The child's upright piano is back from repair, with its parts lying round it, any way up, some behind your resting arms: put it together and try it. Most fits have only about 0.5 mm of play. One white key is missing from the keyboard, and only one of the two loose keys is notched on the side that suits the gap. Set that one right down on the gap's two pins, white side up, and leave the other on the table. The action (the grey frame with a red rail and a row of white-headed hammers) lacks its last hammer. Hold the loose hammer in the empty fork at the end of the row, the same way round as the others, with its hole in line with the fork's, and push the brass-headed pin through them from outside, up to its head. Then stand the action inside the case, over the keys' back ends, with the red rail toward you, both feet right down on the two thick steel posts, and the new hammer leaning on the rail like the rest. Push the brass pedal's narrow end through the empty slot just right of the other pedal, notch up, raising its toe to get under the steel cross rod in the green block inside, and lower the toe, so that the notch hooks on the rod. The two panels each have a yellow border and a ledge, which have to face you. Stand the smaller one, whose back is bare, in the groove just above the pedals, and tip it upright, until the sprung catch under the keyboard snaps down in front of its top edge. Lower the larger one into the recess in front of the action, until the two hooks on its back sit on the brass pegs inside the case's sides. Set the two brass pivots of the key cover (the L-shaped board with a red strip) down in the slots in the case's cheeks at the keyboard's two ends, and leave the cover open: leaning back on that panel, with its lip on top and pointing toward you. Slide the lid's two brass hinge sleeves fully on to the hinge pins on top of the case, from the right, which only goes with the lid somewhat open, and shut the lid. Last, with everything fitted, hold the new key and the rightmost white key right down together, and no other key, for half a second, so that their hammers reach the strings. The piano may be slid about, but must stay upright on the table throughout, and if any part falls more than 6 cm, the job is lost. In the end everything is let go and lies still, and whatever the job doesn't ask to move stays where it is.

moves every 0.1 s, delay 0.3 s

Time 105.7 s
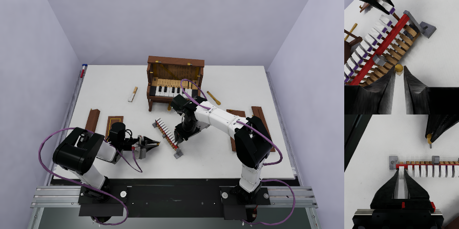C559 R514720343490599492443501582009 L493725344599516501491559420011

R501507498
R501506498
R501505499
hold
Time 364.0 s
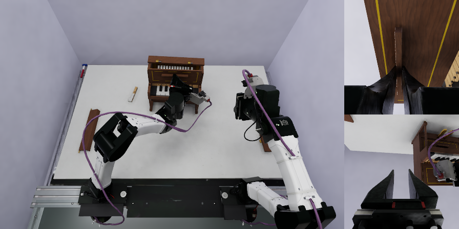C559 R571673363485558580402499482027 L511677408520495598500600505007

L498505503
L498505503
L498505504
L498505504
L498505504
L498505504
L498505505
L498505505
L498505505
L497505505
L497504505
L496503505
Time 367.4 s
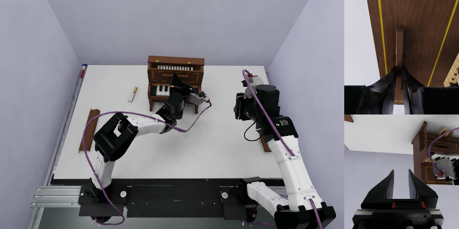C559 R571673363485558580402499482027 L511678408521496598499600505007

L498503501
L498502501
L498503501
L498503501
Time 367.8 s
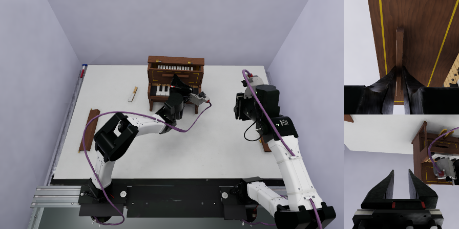C559 R571673363485558580402499482027 L511678408522495597500600505007

L498503501499501497493
L498503501
L498502501
L498503501
L498503501
L498503501
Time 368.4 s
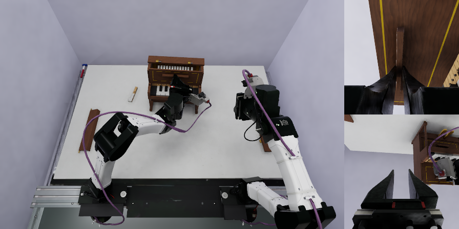C559 R571673363485558580402499482027 L512678408522494597500600506007

L498502501
L497502502
L495503503
L495503503
L495503503
L495503504
L495503504
L495503504
L495503505
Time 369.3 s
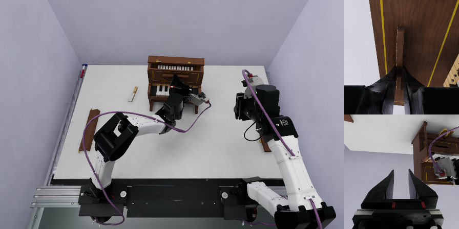C559 R571673363485558580402499482027 L512678408523494597501600506007

L495503505
L495503505
L495504506
L495504506
L495504506
L495504506
L495504506
L495504506
L495504506
L495504506
L495504506
L495504506
L495504506
L495504506
L495504506
L495503506
L495504506
L495504506
L495503506
L496503505
L496503505
L496503504499501497493
L497503503499501497493
L497503503499501497493
L497503502499501497493
L498503502499501497493
L498502501499501497493
L498502501499501497493
L498502501499501497493
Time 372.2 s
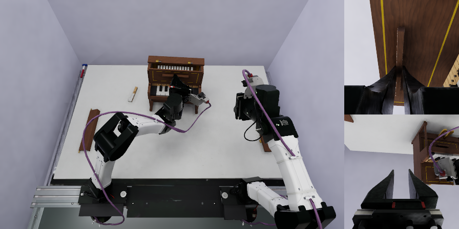C559 R571673363485558580402499482027 L512678408523493597501600507007

L498502501499501497493
L498502501499501497493
L498502501499501497493
L498503501499501497493
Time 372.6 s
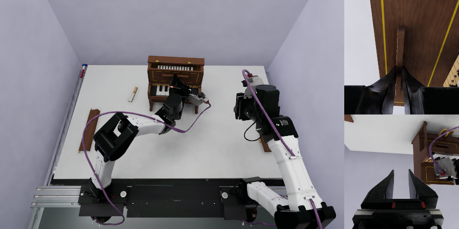C559 R571673363485558580402499482027 L512678408524493597501600507007

L498502501499501497493
L498502501499501497493
L498502502498501497493
L497503503498500497493
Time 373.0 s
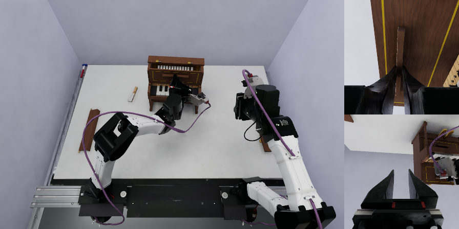C559 R571673363485558580402499482027 L512678408524493597502600507007

L495502504498500497493
L495502504498500497493
L495503504498500497493
L495503505498500497493
L495503505498500497493
L495503505498500497493
L495503506498500497493
L495503506498500497493
L495503506498500497493
L495503507498500497493
L495503507498500497493
L495503507498500497493
L495503507498500497493
L495503507498500497493
L495503507498500497493
L495503507498500497493
L495503507498500497493
L495504507498500497493
L495503507498500497493
L495503507498500497493
L495503507498500497493
L495503507498500497493
L495503507498500497493
L495503507498500497493
L495503507498500497493
L496503506499500497493
L496503506499500497493
L496503505499501497493
L497503504499501497493
L497502503499501497493
L497502502499502496493
L498502502499502496493
L498502501499502496493
L498502501499501497493
L498502501499501497493
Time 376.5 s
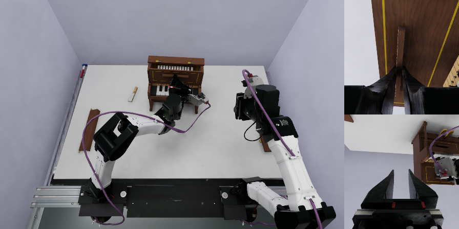C559 R571673363485558580402499482027 L512678408525492597502600508008

L498502502499501497493
L498502501499501497493
L498502502498501497493
L498502502498501497493
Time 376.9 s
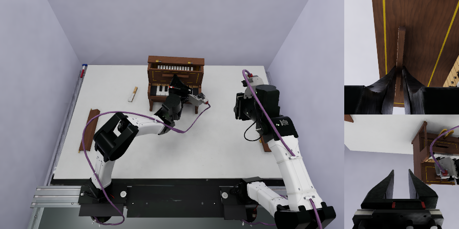C559 R571673363485558580402499482027 L512678408526491596503600508008

L498502502498501497493
L498502502498501497493
L497502503498500497493
L495502504498500497493
L495502504498500497493
L495502504498500497493
L495502504498500497493
L495503505498500497493
L495503505498500497493
L495503505498500497493
L495503506498500497493
L495503506498500497493
L495503506498500497493
L495503507498500497493
L495503507498500497493
L495503507498500497493
L495503507498500497493
L495503507498500497493
L495503507498500497493
L495503508498500497493
L495503508498500497493
L495503507498500497493
L495503507498500497493
L495503507498500497493
L495503507498500497493
L495503507498500497493
L495503507498500497493
L495503507498500497493
L495503507498500497493
L495503507498500497493
L496503506499500497493
L496503506499501497493
L496502505499501497493
L497502504499501496493
L497502503499501496493
L497502503499502496493
L498502502499502496493
L498502501499502496493
L498502502499501496493
L498502502499501496493
L498502502498501496493
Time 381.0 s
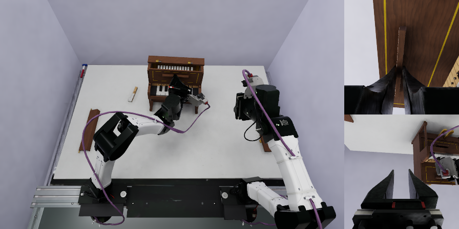C559 R571673363485558580402499482027 L512678408527491596503600509008

L498502502498501496493
L498502502498501497493
L498502502498501497493
L498502502498501497493
L498502502498501497493
L497502503498501496493
L495502504498500496493
L495502504498500497493
L495502504498500497493
L496502505498500496493
L495502505498500497493
L495502505498500497493
L495503506498500497493
L495503506498500497493
L495503506498500497493
L495503506498500497493
L495503507498500497493
L495503507498500497493
L495503507498500497493
L495503507498500497493
L495503508498500497493
L495503508498500497493
L495503508498500497493
L495503507498500497493
L495503507498500497493
L495503507498500497493
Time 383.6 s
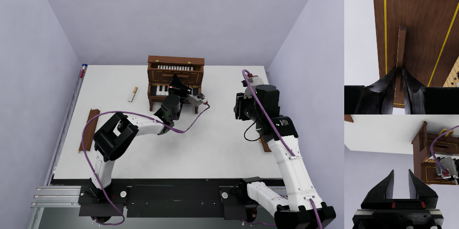C559 R571673363485558580402499482027 L512678408527490596504600509008

L495503507498500497493
L495503507498500497493
L495503507498500497493
L495503507498500497493
L495503507498500497493
L496503507498500497493
L496503507498500497493
L496503506498500497493
L496503506499501497493
L497502505499501496493
L497502504499501496493
L497502503499501496493
L498502502499502496493
L498502502499502496493
L498502502499502496493
L498502502499501496492
L498502502499501496492
L498502502498501496492
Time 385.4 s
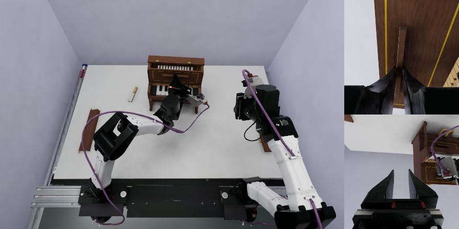C559 R571673363485558580402499482027 L512678408528490595504599509008

L498502502498501496492
L498502502498501496492
L498502502498501496492
L498502502498501496492
L498502502498501496492
L497502503498501497492
L495502504498500497492
L495502504498500497492
L495503504498500496492
L495503505498500497492
L496503505498500497492
L495503505498500497492
L495503506498500496492
L495503506498500496492
L495503507498500497492
L495503507498500497492
L495503507498500497492
L495503507498500497492
L495503507498500497492
L495503507498500497492
L495503507498500497492
L495503507498500497492
L495503507498500497492
L495503507498500497492
L495503507498500497492
L495503507498500497492
L495503507498500497492
L495503507498500497492
L495503507498500497492
L496502506499500497492
L497501505499500497492
L499499502499500498492
L501496499500500499492
L502495498
L502494497
L502494497
L502494497
L502494497
L502494497
L502494497
L502494497
L502494497
L502494497
L502494497
L502494497
L502494497
L502494497
L502494497
L502494497
L502494497
L502494497
L504493496
L505492494
L505492494
L505492495
L503492495
L503492496
L503492495
L503492495
L504492495
L503492495
L503492496
L503492496
L503492495
L504492495
L504492495
L503492496
L503492496
L503492496
L503491496
L503490496
L503490496
L504490496
L504490495
L504490495
L504490496
L503490496
L503490496
L504490495
L504490495
L504490495
L504490496
L504490496
L503490496
L504490495
L504490495
L504490495
L505489494
L505488493
L505488494
L503488495
L503489495
L503488495
L503488495
L503488495
L503488495
L503488495
L503488495
L503488495
L503488495
L503488495
L503488495
L503489495
L503488495
L503488495
L505487494
L506486493500500499492
L506487493
L506486493
L506486493
L506486493
L506486493
L506486493
L506487494
L505487494
L505487494
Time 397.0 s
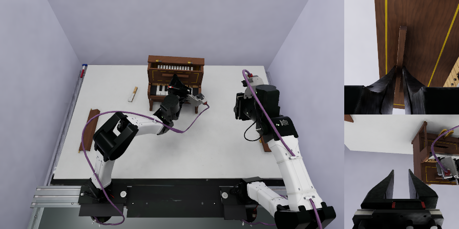C559 R571673363485558580402499482027 L511678408528490595504599509008

L505487495502502498493
L505487495503502497493
L504486496504502497493
L504487497504502497493
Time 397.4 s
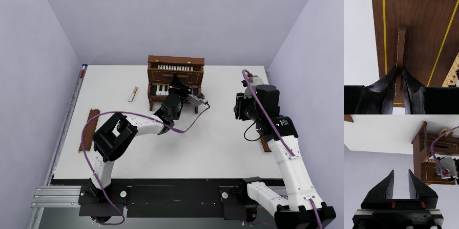C559 R571673363485558580402499482027 L512678408527493596502600507008

L504487497504502497493
L503487497504502497493
L503487497504502497493
L503487498504502497493
L503488498504502497493
L503488498503502497493
L503488498503502497493
L502488499503502497493
L500488500503502497493
L500488500503501497493
L499489500503501497493
L499489501503501497493
L498489502503501497493
L497489502503501496493
L497490503503501496493
L496490503503501496493
L495490504503501496493
L494491505503501496493
L493491506503501495493
L493491506503501495493
L492492506503501495493
L492491506503502495493
L492491505503502495493
L493491504503503495493
L493490503503503495493
L494490502503504495493
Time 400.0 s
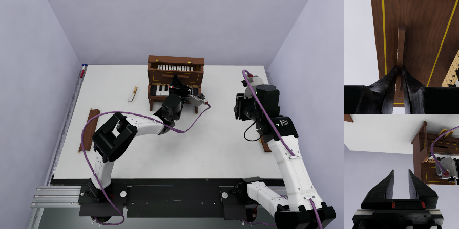C559 R571673363485558580402499482027 L512678407527493596503600506008

L494490501502504495493
L494491501502504496493
L494492501502504496493
L495496502502504497493
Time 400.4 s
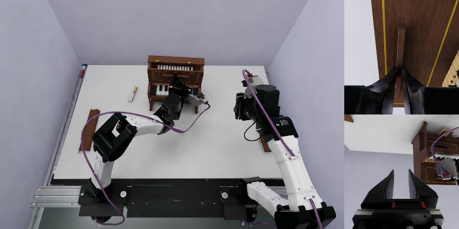C559 R571673363485558580402499482027 L512677407527493596504600507008

L495501503501503498493
L495503503
L496503503
L496503502
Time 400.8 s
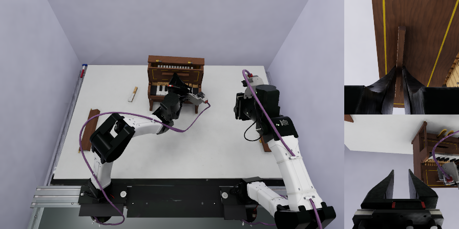C559 R571673363485558580402499482027 L511674407529490595507599508008

L497503502
L497503502
L492508503498495504494
L489515505496492506494
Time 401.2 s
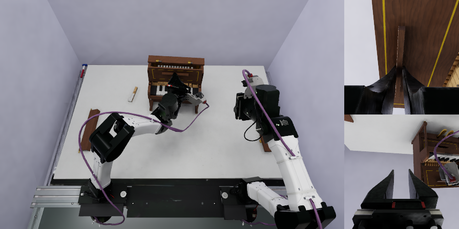C559 R571673363485558580402499482027 L512674407533488594510599510007

L489517506495492507494
L490517506496492507494
L491517505496493507494
L493514504497495506494
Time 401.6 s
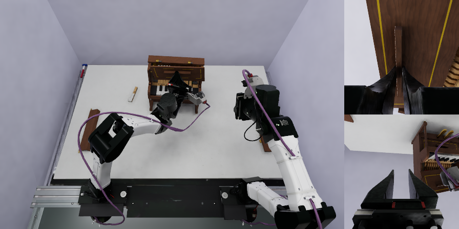C559 R571673363485558580402499482027 L513671406536484592515598512007

L496512503497497505494
L498511503498499503494
L499509503498499503494
L500508502
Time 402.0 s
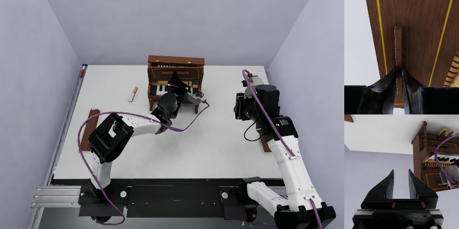C559 R571673363485558580402499482027 L511672407532486594511599511007

L501507501
L501507501
L500507501
L501507501
L501506501
L501504501
hold
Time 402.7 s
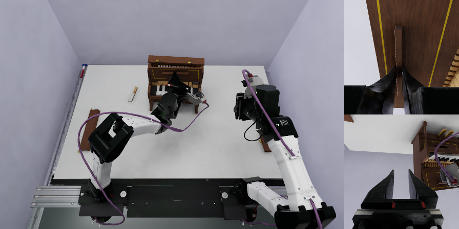C559 R571673363485558580402499482027 L511673407532488594509599510007

hold
hold
hold
hold
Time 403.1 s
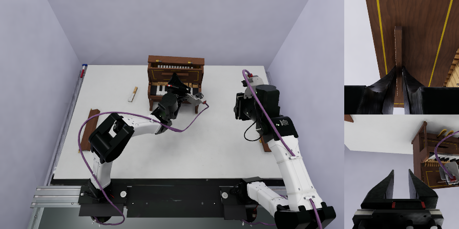C559 R571673363485558580402499482027 L511674407531490594507599509007

L502498499
L502496498
L502496498500501500494
L501496499
L501496500499500501494
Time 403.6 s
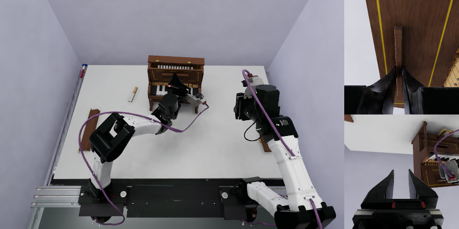C559 R571673363485558580402499482027 L511676407531490594507599508007

L501496500
L501495500499499502494
L501493500
L501491499500500501494
L502489499500500501494
L503488499
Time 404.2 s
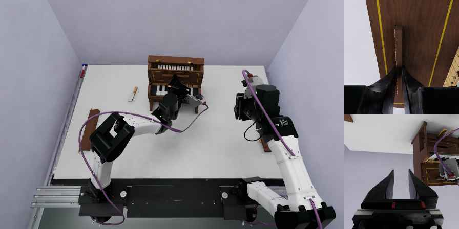C559 R571673363485558580402499482027 L511678408531493595504600506007

L503489499500500502494
L503489499
L502490499500500502494
L502491498
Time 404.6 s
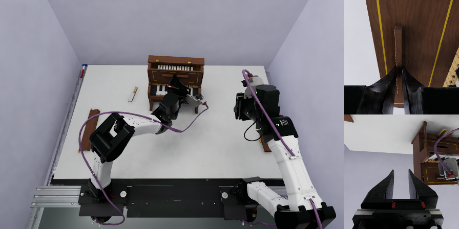C559 R571673363485558580402499482027 L511678408531495595503600505007

L502491498499500502494
L502492498
L501493498
L501494498
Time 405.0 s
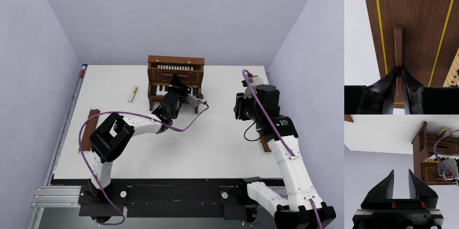C559 R571673363485558580402499482027 L512677408531496595501600504007

L500495498
L500495498
L500495499
L500496499
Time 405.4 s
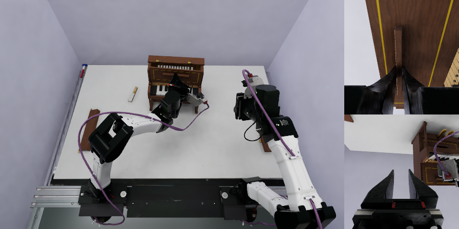C559 R571673363485558580402499482027 L512677408531498595499600503007

L500496499
L500496499
L500496499
L499496500
